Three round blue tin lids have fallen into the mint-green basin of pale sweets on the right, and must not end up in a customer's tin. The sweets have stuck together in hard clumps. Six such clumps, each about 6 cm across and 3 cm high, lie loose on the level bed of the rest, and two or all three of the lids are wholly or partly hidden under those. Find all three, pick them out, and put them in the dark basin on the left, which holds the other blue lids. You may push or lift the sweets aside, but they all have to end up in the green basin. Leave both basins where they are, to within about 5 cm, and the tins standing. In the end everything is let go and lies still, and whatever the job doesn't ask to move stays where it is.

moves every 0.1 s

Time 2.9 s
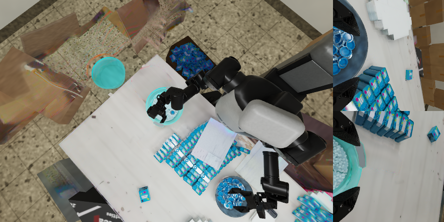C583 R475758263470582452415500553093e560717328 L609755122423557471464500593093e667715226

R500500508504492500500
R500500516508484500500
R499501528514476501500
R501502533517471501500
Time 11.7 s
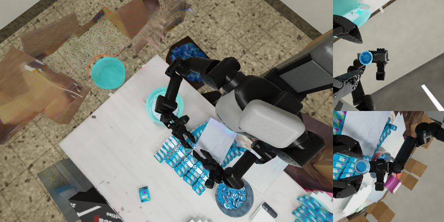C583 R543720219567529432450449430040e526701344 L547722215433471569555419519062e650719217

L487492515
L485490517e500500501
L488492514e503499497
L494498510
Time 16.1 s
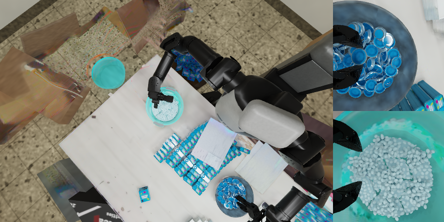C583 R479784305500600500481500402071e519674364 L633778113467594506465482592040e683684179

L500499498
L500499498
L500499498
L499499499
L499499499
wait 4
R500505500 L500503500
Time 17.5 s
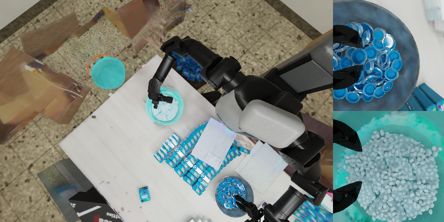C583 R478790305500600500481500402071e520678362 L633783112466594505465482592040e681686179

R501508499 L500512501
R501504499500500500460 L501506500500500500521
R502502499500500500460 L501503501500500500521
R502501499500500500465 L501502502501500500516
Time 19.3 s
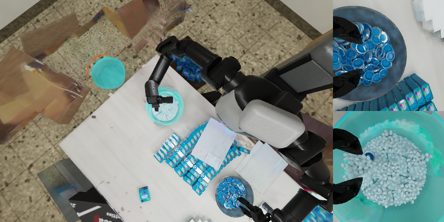C583 R478779294501600501509501400053e513676357 L630764115465594505465482592058e688679179

R488518463499480502490 L499495500
R494528477499489501490
R495531487499496500490
R498525497
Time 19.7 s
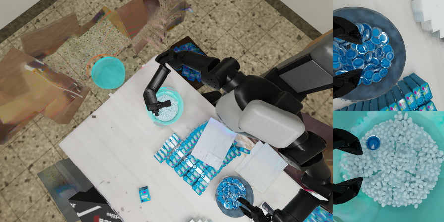C583 R476790286500600500524500403053e511686347 L630764115465594505465482592058e688679179

R499516497
R498506499499500501516
R499501499500500500516
R499499500500500500514
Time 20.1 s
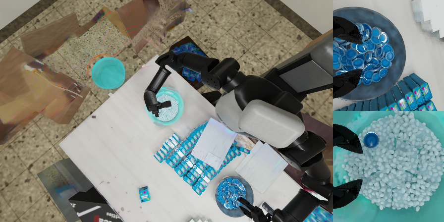C583 R476793286500600500525500403065e512688345 L630764115465594505465482592058e688679179

R499499499500501500507
hold
hold
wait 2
R500490501500503500500
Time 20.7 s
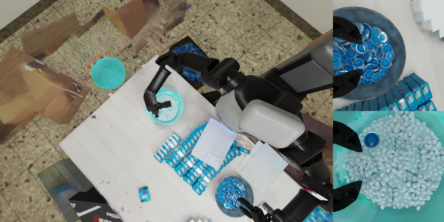C583 R476792286501600500523500403068e512688346 L630764115465594505465482592058e688679179

R500480503500505500500
R499483510500521501489
R501492516500536501489
R507499522500541499491
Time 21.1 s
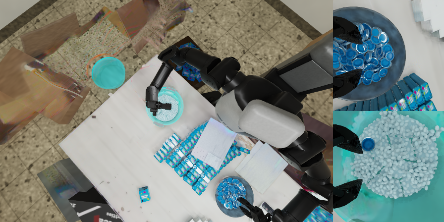C583 R475786289499600499485499401060e517686353 L630764115465594505465482592058e688679179

R507500522500543499500
R507501520500543499500
R508501519500543499500
R506500518499544499500
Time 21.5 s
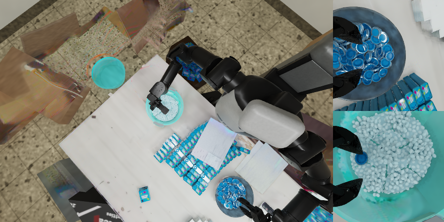C583 R477787298500600500427500431058e530692358 L630764115465594505465482592058e688679179

R505499517499544500500
R504499514500537500500
R503499509499530500500
R500499504499516500500
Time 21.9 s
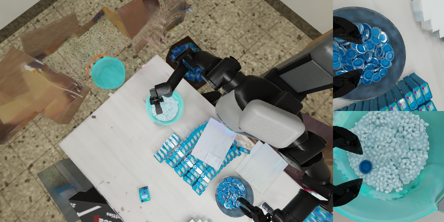C583 R479787304500600500403500474058e540699356 L630764115465594505465482592058e688679179

R499498499499503500500
R498499499
hold
hold
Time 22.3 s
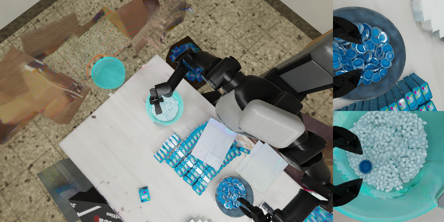C583 R478786303500600499403500475058e540700356 L630764115465594505465482592058e688679179

hold
R499505500
R499511500
R501517500
R502519499501500500500
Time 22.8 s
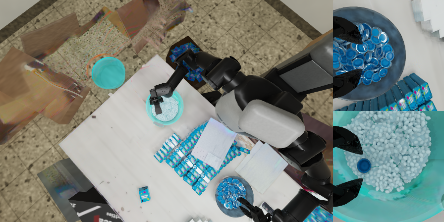C583 R478791304500600500403500475058e540701355 L630764115465594505465482592058e688679179

R502514499
R501508499
R500504500500500500473
R501502500500500500473
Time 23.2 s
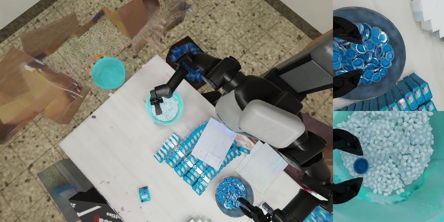C583 R478794304500600500403500475047e540702353 L630764115465594505465482592059e688679179

R501501500500500500479
R501501500500500500492
R501501500500500500492
R501501500500500500492
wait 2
R501493500 L490495513505501504500
R501484500 L479490526509502508500
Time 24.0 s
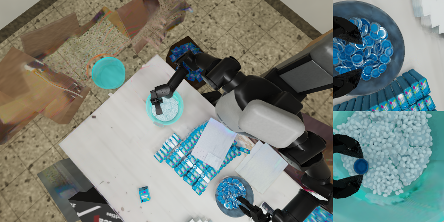C583 R479792303500600500403500475040e541701354 L627762119462592510467476591059e688679180

R501460499 L465482541513504513500
R502441498 L455478554516504517500
R508438485495496500490 L452476558518504518500
R516442475490493499490 L452476558518505518500
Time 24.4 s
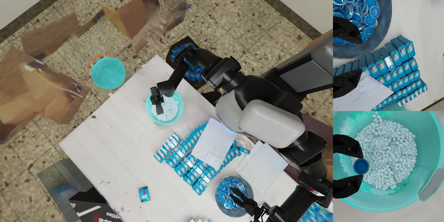C583 R483771299502600495404500473040e541697360 L609753141443575534482448584059e688684183

R529453460483488497490e508487517 L451476556518505518500
R536462448477484496490e514492513 L450476559518504519500
R540466446476482495490 L451476559518504519500e484532518
R539466446475483495490 L451476560519505519500
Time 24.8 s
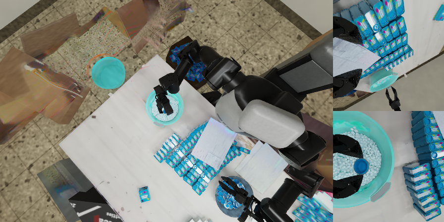C583 R499755277514593465413495451040e546695363 L589743165429545554504426567059e682694189

R538465445475483495490 L449475559519505519500
R539466445475483494490 L450475559519505519500
R538465443475483495490 L450475560519505519500
R539467443475484494490e495514483 L450476560519504519500
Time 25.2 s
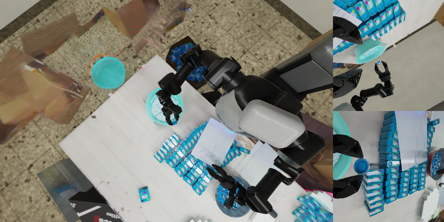C583 R514743257531576443425482436040e550700360 L571734186426513566527416547059e673705196

R540467443475483494490e491516478 L451476560519504519500
R540467444476482494490 L451475560519505519500
R540466442475482494490 L460480548516504515500
R541466441474482494490 L470485537512503511500
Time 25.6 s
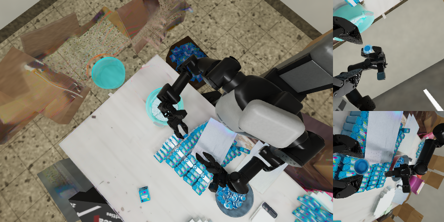C583 R534727231556544430443460429040e546708346 L551723211432475569553418522059e658715208

R533473453480486495490 L485493518506501505500
R525479463485489497490 L495498506
R512488481492494499490 L499501499
R503496494 L499501498
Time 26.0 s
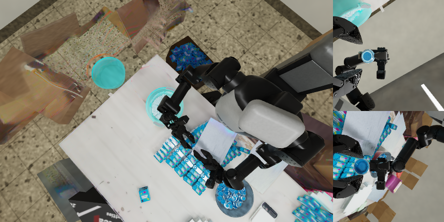C583 R543720219567529431450450430040e543713334 L548722214434471569555419518059e655717210

hold
hold
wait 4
L495497505
L490495510
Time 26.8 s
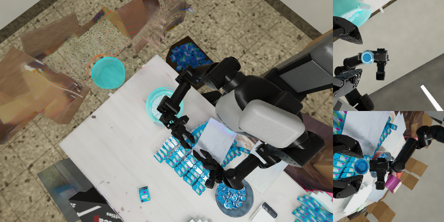C583 R543720219567529431450450430040e543713334 L546722214433471568554418519059e655717211

L485490516
L482489520
L486491517e495501500
L492494511e499499495
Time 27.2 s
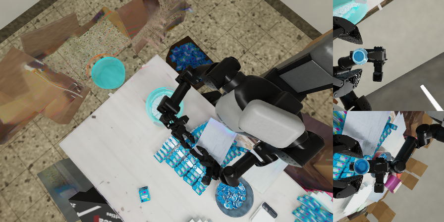C583 R543720219567529432450450430040e543713334 L540718220433470568555418518059e652718213

L497500506499501500473
L499500503500501500473
L500500502500501500479
L501500502500501500492
